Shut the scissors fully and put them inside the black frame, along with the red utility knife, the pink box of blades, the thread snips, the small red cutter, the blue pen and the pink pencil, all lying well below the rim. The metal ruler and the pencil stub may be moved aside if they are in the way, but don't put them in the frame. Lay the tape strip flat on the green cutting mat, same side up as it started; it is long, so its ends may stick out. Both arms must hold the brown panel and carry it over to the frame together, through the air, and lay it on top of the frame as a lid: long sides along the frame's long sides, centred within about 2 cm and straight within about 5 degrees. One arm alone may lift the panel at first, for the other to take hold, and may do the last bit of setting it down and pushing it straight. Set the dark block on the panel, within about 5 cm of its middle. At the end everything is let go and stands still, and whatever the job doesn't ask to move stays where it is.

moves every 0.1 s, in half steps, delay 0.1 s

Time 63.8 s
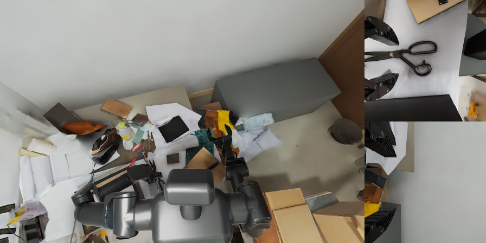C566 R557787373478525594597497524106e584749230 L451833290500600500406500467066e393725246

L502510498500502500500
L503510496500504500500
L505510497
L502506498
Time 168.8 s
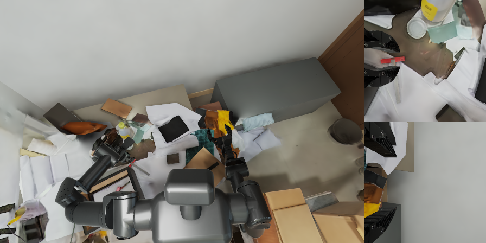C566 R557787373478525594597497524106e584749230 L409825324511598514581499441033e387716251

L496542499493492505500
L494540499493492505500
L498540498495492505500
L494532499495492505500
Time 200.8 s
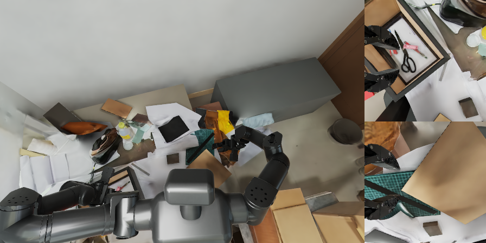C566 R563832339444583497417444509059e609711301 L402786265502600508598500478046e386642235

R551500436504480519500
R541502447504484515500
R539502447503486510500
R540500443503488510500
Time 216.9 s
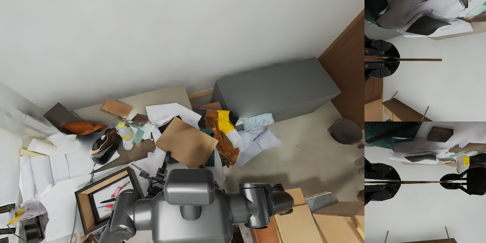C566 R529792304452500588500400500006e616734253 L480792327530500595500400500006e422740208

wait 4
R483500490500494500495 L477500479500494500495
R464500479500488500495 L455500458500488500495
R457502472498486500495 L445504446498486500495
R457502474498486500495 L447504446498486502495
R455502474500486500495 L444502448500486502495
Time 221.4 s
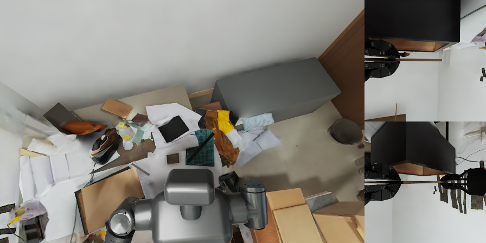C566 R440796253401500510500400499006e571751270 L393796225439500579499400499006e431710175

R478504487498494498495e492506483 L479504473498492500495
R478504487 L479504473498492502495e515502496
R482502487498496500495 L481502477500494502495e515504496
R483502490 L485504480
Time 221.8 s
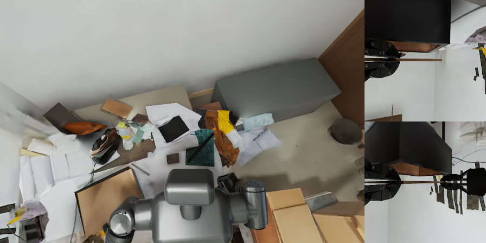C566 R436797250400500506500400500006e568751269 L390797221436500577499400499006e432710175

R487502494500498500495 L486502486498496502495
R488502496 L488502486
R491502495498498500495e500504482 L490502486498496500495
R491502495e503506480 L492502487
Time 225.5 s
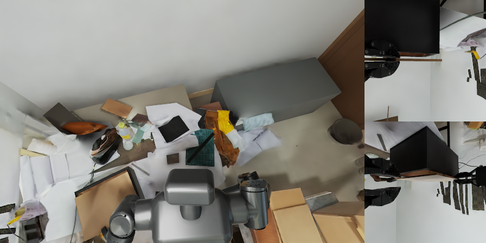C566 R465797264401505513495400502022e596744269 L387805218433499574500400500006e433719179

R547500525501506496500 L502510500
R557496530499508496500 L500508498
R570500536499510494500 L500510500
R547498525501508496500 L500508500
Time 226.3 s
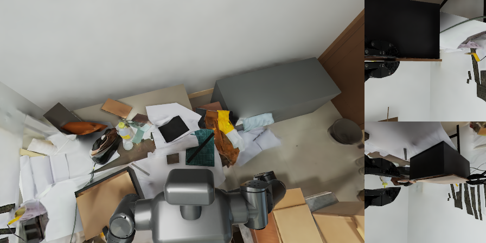C566 R486797275403512523489401503022e612734268 L387807218433499574500400499006e434722181

R547498525498508498500e530476484 L500504498498500498525
R557498526499508496500 L502502500498500498525
R566502531499510494500 L500502498498500500521
R547500523499508496500 L498506498498500500508
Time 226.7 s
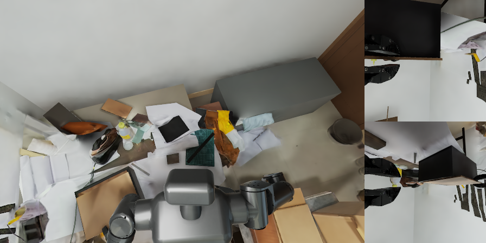C566 R497797280405514529487401505022e618729266 L387807218433499574500400499028e434722181

R540500520500506498500 L498506498
R536498519500506498500
R536500517499504496500
R528498514500504498500
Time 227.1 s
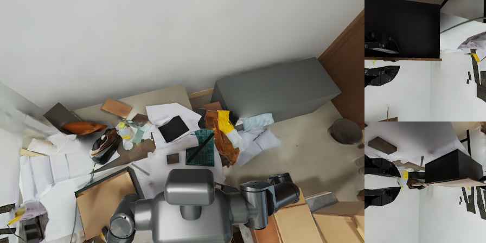C566 R504797283407516532485401506022e622725265 L387808218433500574500400500029e434722181

R522498513
R519500511500504498500
R517502508
R513500506
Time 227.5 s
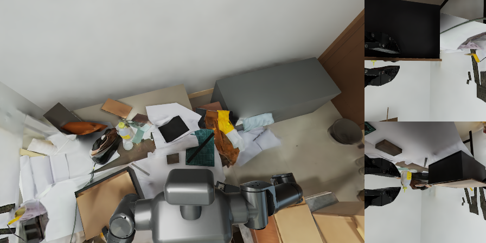C566 R508796285408517534484401505022e624723265 L387808218433500574500400500029e434722181

R511500506
R511500506498502500500
R511500508
R511498506
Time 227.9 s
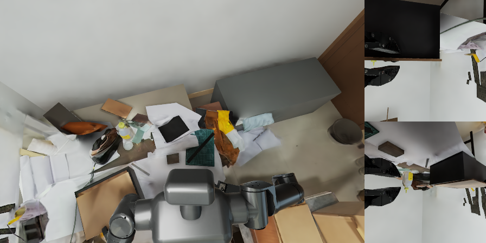C566 R509797286408517535484402506022e625722264 L387808218433500574500400500029e434722181

R508498503
R504500503
hold
hold
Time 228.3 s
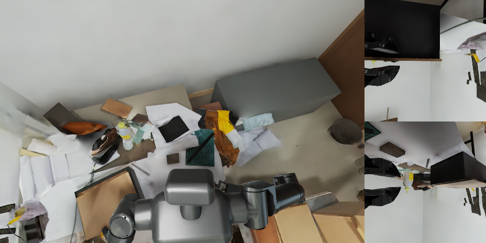C566 R510796286408517535484402506022e626721264 L387808218433500574500400500029e434723182

L512500484500504500500
L527500465500508500500
L539502465500514500494
L544502476500518500494
L546502500500526500480
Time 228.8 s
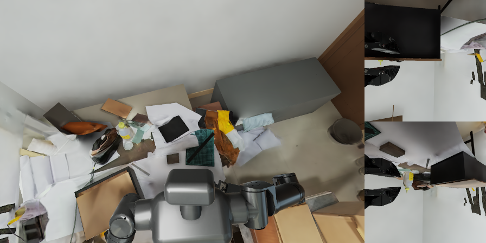C566 R510796287408517535484401507022e626721264 L393808212440500580500400499026e434725183

L550502517498534500483
L530500528500526500480
L514498528500516500489
L502498531502508500500
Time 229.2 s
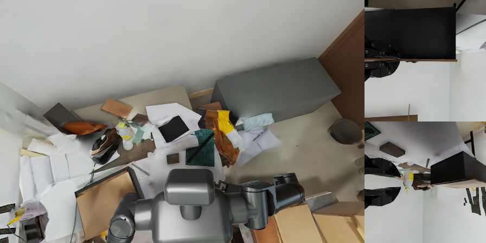C566 R510796287408517535484401507022e626721264 L400808216455500589500400500000e433726184

L492498527e503494494
L489498525e505492493
L483496518
L488496516
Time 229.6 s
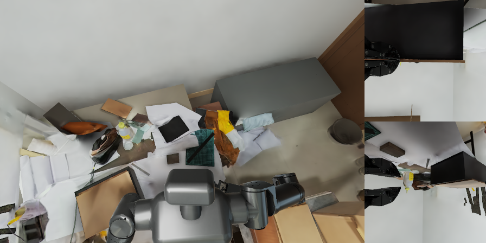C566 R510796287408517535484401507022e626721264 L399809221456500590500400500000e432725184

L492496511
L495496509
L495498509
L492498511
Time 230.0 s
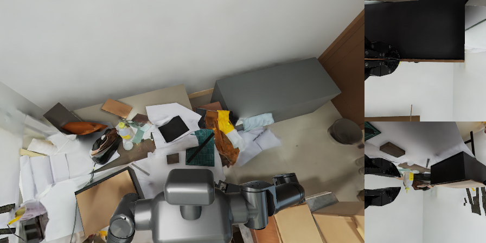C566 R510796287408517535484402507022e626721264 L398808223456500590500400500000e432724183

L492496511
L492496511
L493496509
L495498505e509498495
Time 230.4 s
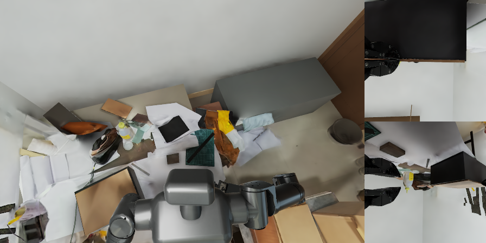C566 R510796287408517535484402507022e626721264 L397808225456500590500400500000e432724183

L496498501e511500495
L496498497
hold
hold
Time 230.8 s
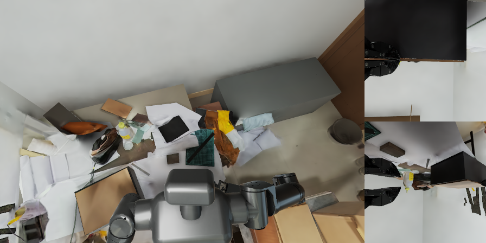C566 R510796287408517535484402507022e626721264 L396808225456500590500400500000e433723182

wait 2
L524472487
L548444476
L563442484495510505514
L564450505492520513508
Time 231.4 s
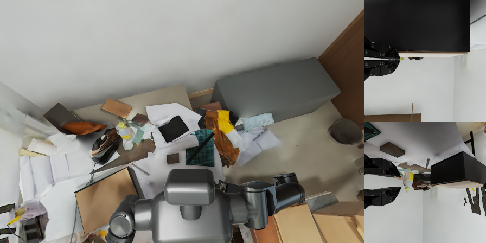C566 R510796287408517535484402507022e626721264 L405800222459500591502400501001e434716177

L551468523494526517511
L542484530493530519505
L533490537491530521510
L533490537491530521508
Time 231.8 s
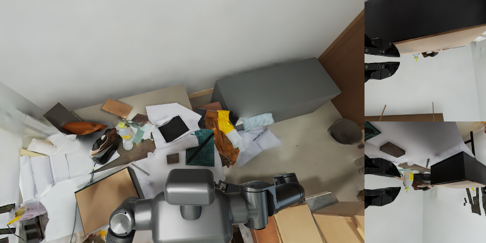C566 R510796287408517535484402507022e626721264 L414796228478501598517402505013e433709174

L536490533491530519512
L534492533491530519508
L532492533493530519511
L532492533493530519508
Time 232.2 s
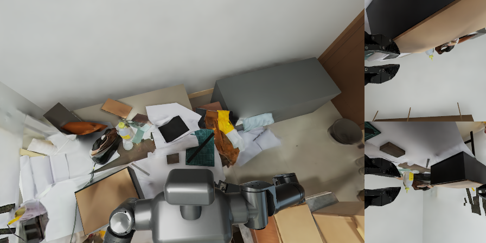C566 R510796287408517535484402507022e626721264 L421795235499506600532405506025e428706174

L532492531491530519511
L532490529491530519508
L532490529491530519511
L530490530493530519507
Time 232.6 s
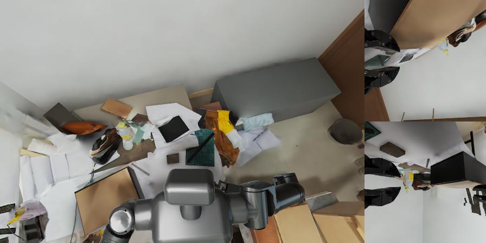C566 R510796287408517535484402507022e626721264 L427793241519514597547412503037e421701175

L530490530493530519510
L530492530491530521507
L530490530491530521511
L530490530493530519508
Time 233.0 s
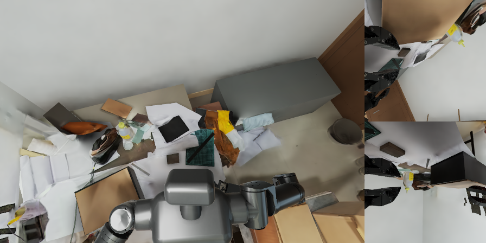C566 R510796287408517535484402507022e626721264 L434792247537524590560420497047e412695179

L530490532493530519511
L530492534493530519507
L532492535493532519510
L534494535493530519507
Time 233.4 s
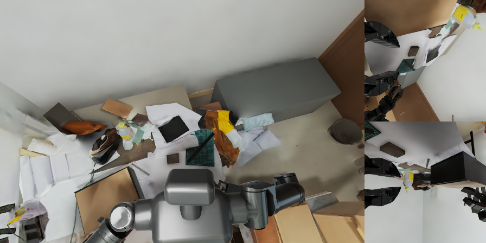C566 R510796287408517535484402507022e626721264 L440792254551536579569429488058e401689186

L533494537495530520510
L535496537495532520507e441476567
L535500539495532522510e441478577
L539500542495532520507
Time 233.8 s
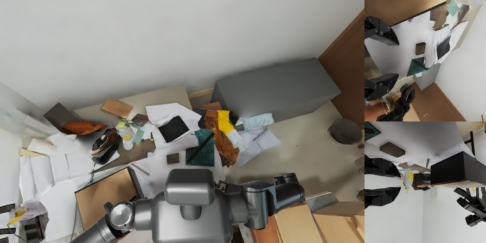C566 R510796287408517535484402507022e626721264 L446792261559548565576439475068e390685198

L539502542495532520509
L538504546497532520506
L538506548497532520508
L539510552499532522506
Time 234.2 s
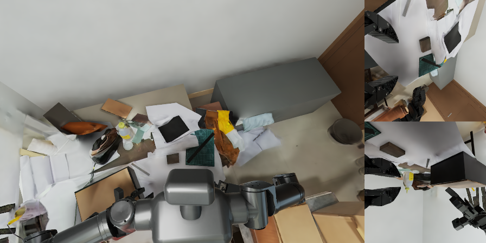C566 R510796287408517535484402507022e626721264 L453794269564559549577449461078e383683212

L541512558501532520507
L540516560501532520505
L538520564503530521505
L540522564506530519500
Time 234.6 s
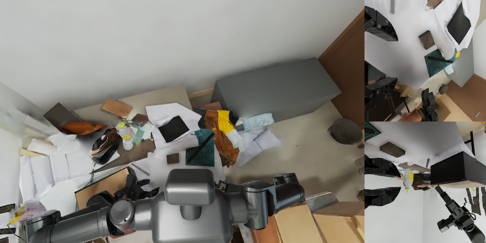C566 R510796287408517535484402507022e626721264 L460798280563570535574461445085e379686227

L527514542505520511500
L523518541505520511500
L522534545504524517500
L522522545506520513500
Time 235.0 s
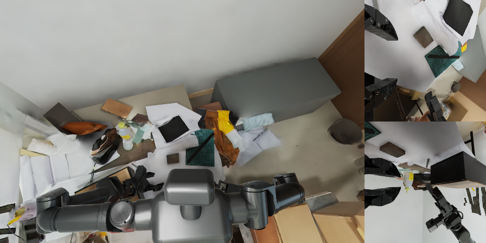C566 R510796287408517535484402507022e626721264 L466803288561575526567469432086e378690245

L520524543504520513500
L522536547504524517500
L522524549506520513500
L522526547506520513500
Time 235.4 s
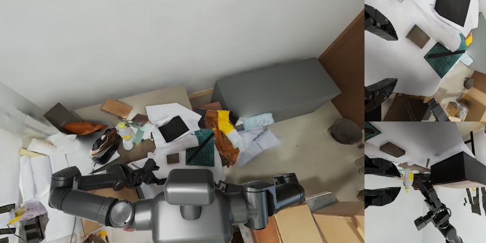C566 R510796287408517535484402507022e626721264 L471808297557580520559477423086e382693264

L524536550506524517500
L524526548506520513500
L520526545504518513500
L521534551504522515500
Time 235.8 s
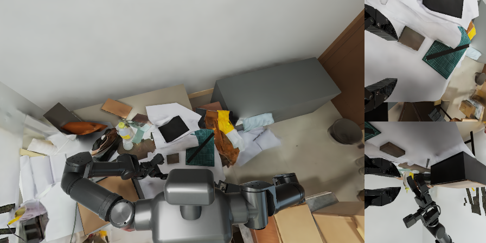C566 R510796287408517535484402507022e626721264 L475815304551585514550485414086e390695279

L524526548507520511500
L522528545506520513500e556504566
L524536548504524517500e569506572
L522528545504520513500
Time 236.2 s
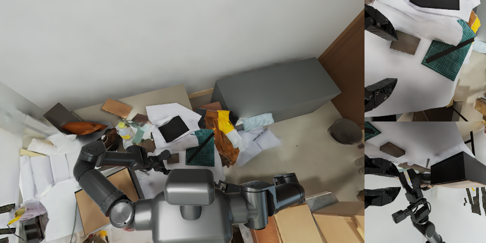C566 R510796287408517535484402507022e626721264 L480821314545589510536492407086e401697292

L520528547504518513500
L522536545504522515500
L528528548506520513500
L516532532503512508500
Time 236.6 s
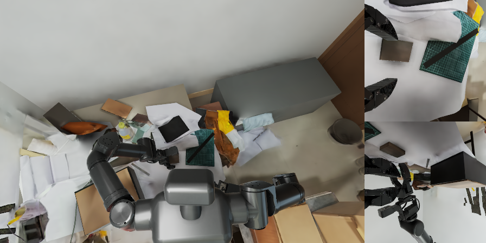C566 R510796287408517535484402507022e626721264 L484827323538592507524498403086e412700301

L508534517501508506500
L505532511501506504500
L505524509
L503520508
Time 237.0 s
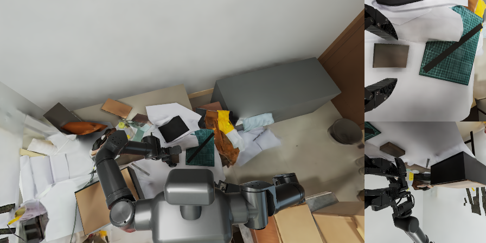C566 R510796287408517535484402507022e626721264 L486833326535593506520499402086e419703304

L503516506500502502500
L505514505
L503510505500504502500
L501510504
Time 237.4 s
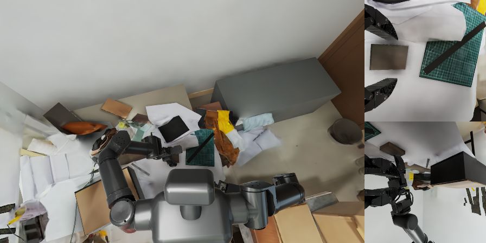C566 R510796287408517535484402507022e626721264 L486836327534594506518499402086e421705304

L503510505
L502510502
L502506502502502500500
L502504502
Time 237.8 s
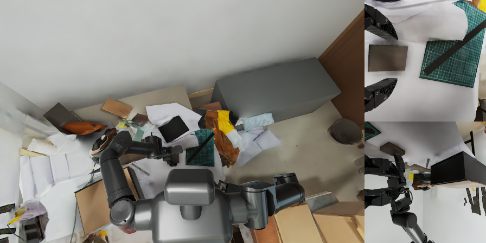C566 R510796287408517535484402507022e626721264 L486837327534594506517500402086e422706304

hold
hold
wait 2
L500504502
L500508502
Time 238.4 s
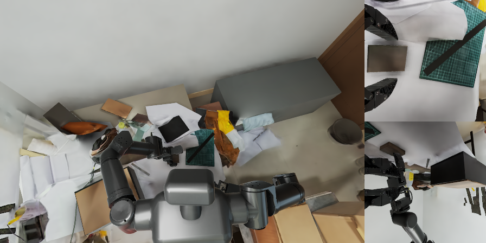C566 R510796287408517535484402507022e626721264 L487838328534594506517500401086e423707304

L500510500
L500510498
L500510498
L500510500
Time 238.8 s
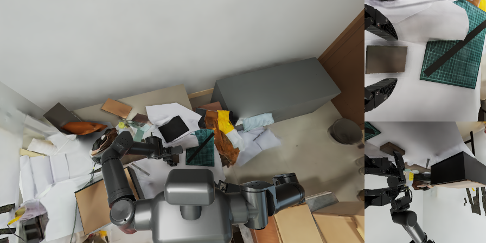C566 R510796287408517535484402507022e626721264 L487840328534594507517501401086e424708304

L500510500
L500510500
L500510498
L500510498
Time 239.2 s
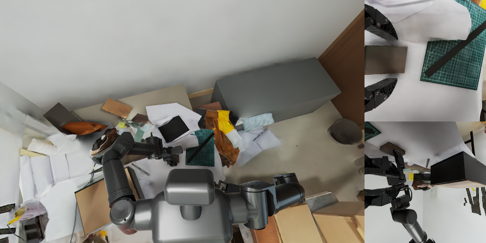C566 R510796287408517535484402507022e626721264 L486842328534594507517501401086e425709304

L500510498
L500510498
L500510498
L502508498
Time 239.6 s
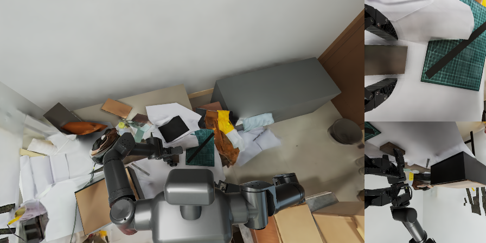C566 R510796287408517535484402507022e626721264 L486844328534594507517501401086e425711303

L502508498
L500508498
L500506498
L500506498
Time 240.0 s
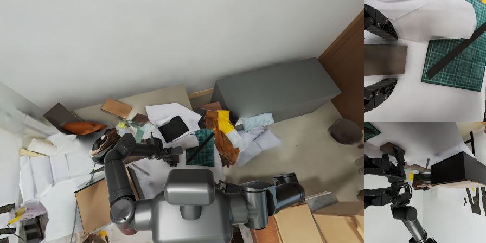C566 R510796287408517535484402507022e626721264 L486845328534594507517501401086e426712303

L502508498
L500508498
L500504498498500500468
L500500498498500500468
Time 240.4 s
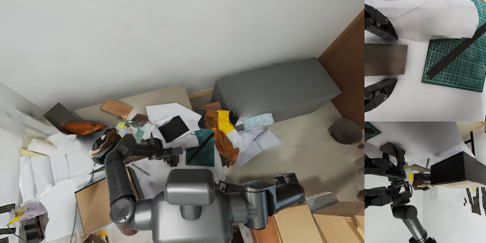C566 R510796287408517535484402507022e626721264 L486846328534594506517500401082e427713303

L502500498500500500473
L500494498500500500486
L500496500500500500485
L502494502500500500485
